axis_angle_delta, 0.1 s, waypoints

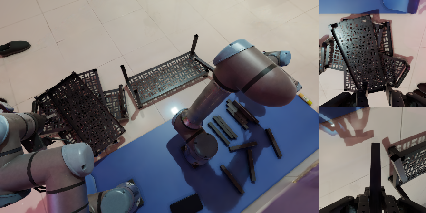R 356 -733 143, 70 16 -69, 21 89 41, 22. L 377 290 421, 45 2 -89, 1 100 3, 36. Camera -2 24 1003, 34 -20 -92, -51 -86 0

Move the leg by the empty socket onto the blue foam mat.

right position: -6.0 -0.7 -4.4; rotation: 0.63 0.61 -0.48 38.4; gripper: 0.0
left gripper: 3.6
